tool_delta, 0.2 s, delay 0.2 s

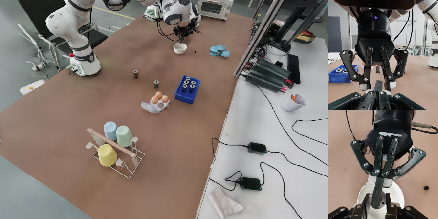R 181 638 1182, 13 87 48, 96 0 -27, 30. L 184 615 1190, -48 1 -88, -88 0 48, 0. Camera 769, 5 82 58, 100 -6 0

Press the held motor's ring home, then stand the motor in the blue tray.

R500500497499500500470 L463502496500497500501
